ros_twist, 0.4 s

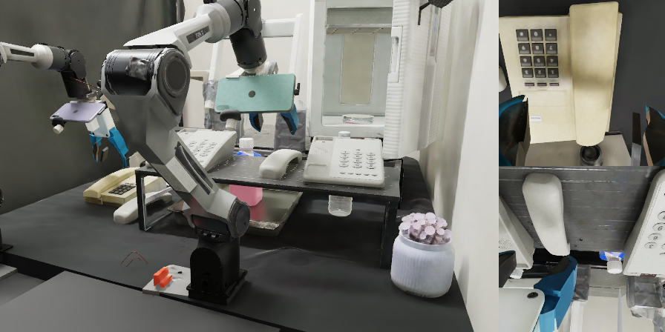R 268 -314 259, 65 -6 -76, 7 100 -2, 66. L 409 207 113, 26 -3 -97, 16 99 1, 77. Camera -609 -487 380, 94 25 -23, 26 -97 1

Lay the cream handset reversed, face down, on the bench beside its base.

right_twist: {linear: {x: 0.000, y: 0.000, z: 0.000}, angular: {x: 0.00, y: 0.00, z: 0.00}}
right_gripper: {position: 0.066}
left_twist: {linear: {x: 0.014, y: 0.024, z: -0.013}, angular: {x: 0.03, y: 0.02, z: -0.03}}
left_gripper: {position: 0.078}
